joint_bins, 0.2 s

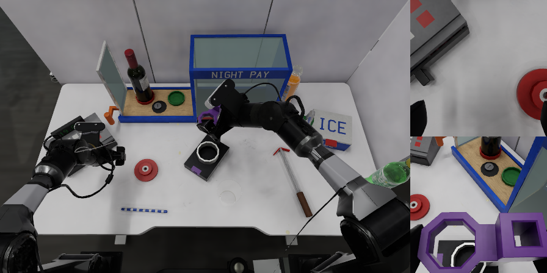R joints 30 99 -82 30 39 -44, 376 -12 263, 41 63 -65, 83 -55 -1, 88. L joints 0 83 -46 -1 37 0, 308 311 121, 34 0 -94, 1 -100 1, 99. Camera -4 -9 855, 47 2 -88, 2 -100 -1

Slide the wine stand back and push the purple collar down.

128 128 131 130 125 125 208 128 128 128 129 128 127 254
